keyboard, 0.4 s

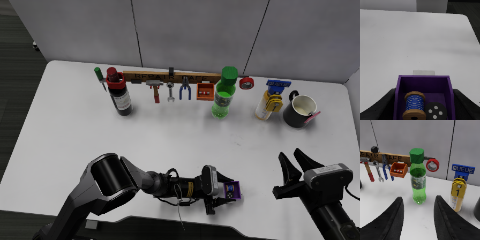R 241 591 214, -25 28 93, 97 4 25, 29. L 152 878 210, 94 35 2, 2 0 -100, 54. Camera 938, 0 89 46, 100 0 0

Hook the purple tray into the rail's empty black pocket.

R> x1 L> x11
